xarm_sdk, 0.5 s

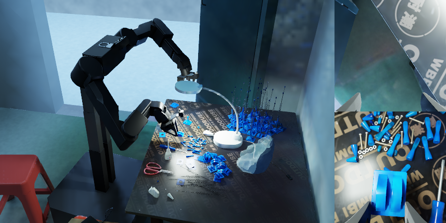R 413 -67 64, 55 11 -83, 23 -97 2, 33. L 338 385 73, 25 -11 -96, -42 -91 0, 59. Camera 880 -1461 1204, -29 77 -56, 94 35 0
right.set_servo_cartesian([412.8, -67.2, 64.4, 178.7, -33.9, 14.1])
right.set_gripper_position(284)
left.set_servo_cartesian([338.0, 385.3, 72.6, -179.8, -15.8, -25.0])
left.set_gripper_position(503)

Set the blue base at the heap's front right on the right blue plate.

right.set_servo_cartesian([344.9, -43.7, 49.1, 179.4, -32.1, 18.1])
right.set_gripper_position(181)
left.set_servo_cartesian([337.8, 385.1, 72.6, -179.8, -15.8, -25.0])
left.set_gripper_position(511)
